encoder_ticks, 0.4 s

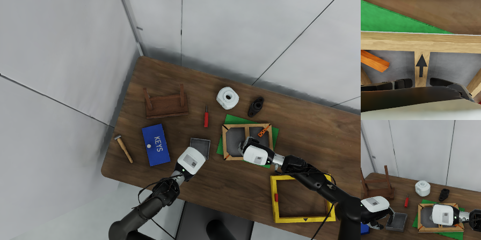R joints -62 -21 89 22 -80 -4 -21, 461 82 25, 42 13 -90, -32 95 -1, 29, tips -54 128 170, -51 175 167, -38 120 98, -57 127 97, -78 130 93. L joints 3 55 3 -41 29 7 -52, 300 284 111, -20 -27 -94, 80 -59 0, 20, tips 60 132 170, 56 173 163, 42 123 105, 60 125 99, 80 126 100. Camera 303 350 1218, 14 4 -99, 27 -96 0
1342,1807,3056,2295,1138,2006,1806,29,-54,128,170,-51,175,167,-38,120,98,-57,127,97,-78,130,93,2080,2679,2084,1580,2380,2127,1459,20,60,132,170,56,173,163,42,123,105,60,125,99,80,126,100

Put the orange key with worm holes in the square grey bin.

1308,1777,3035,2207,1170,1990,1867,28,-54,128,170,-51,175,167,-38,120,98,-57,127,97,-78,130,93,1937,2644,2002,1700,2397,1997,1501,24,60,133,170,56,172,163,42,123,105,60,125,99,80,126,100
